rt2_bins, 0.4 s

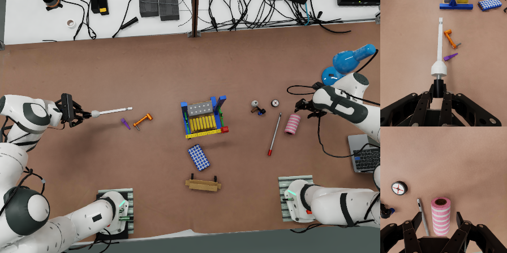R 423 -558 87, -20 17 -96, -48 -88 -6, 77. L 479 594 161, 4 -44 -90, -99 -10 1, 23. Camera 237 72 1203, 14 -1 -99, -7 -100 0

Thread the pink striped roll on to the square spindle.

0 123 133 101 122 131 128 34 128 128 128 128 128 128 255
